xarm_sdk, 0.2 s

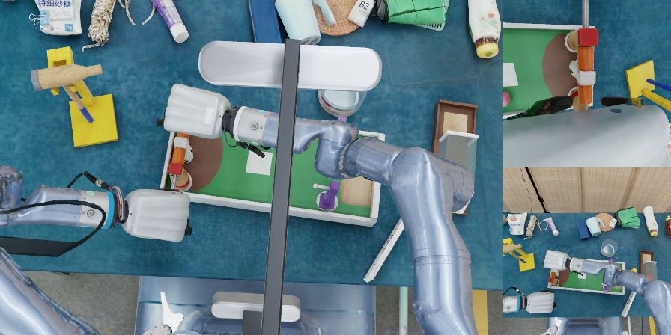R 420 151 165, 2 26 -97, 8 96 26, 36, tips -7 93 119, -23 121 145, -25 79 89, -39 79 74, -58 82 68. L 248 173 132, 0 4 -100, -9 -100 -4, 25, tips 3 96 120, 24 117 143, 24 77 86, 39 75 74, 56 75 66. Camera 32 7 1244, 28 2 -96, 6 -100 0
right.set_servo_cartesian([419.7, 150.9, 164.6, 165.1, -0.1, 175.2])
right.set_gripper_position(301)
right.move_thumb(-7.0, 93.2, 119.5)
right.move_index(-22.7, 120.6, 144.8)
right.move_middle(-24.7, 79.1, 88.6)
right.move_ring(-39.0, 79.1, 73.7)
right.move_little(-57.5, 82.1, 67.9)
left.set_servo_cartesian([247.6, 172.8, 131.8, -177.8, 0.1, -5.1])
left.set_gripper_position(213)
left.move_thumb(3.0, 96.1, 120.2)
left.move_index(23.8, 117.2, 143.5)
left.move_middle(24.1, 77.3, 86.3)
left.move_ring(39.5, 74.9, 74.3)
left.move_little(56.3, 75.4, 65.9)

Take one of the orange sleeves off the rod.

right.set_servo_cartesian([420.1, 150.6, 162.2, 165.2, 0.0, 175.2])
right.set_gripper_position(352)
right.move_thumb(-7.0, 93.4, 119.1)
right.move_index(-22.7, 120.2, 144.6)
left.set_servo_cartesian([247.5, 172.7, 131.8, -177.9, 0.1, -5.1])
left.set_gripper_position(0)
left.move_index(23.8, 117.0, 143.4)
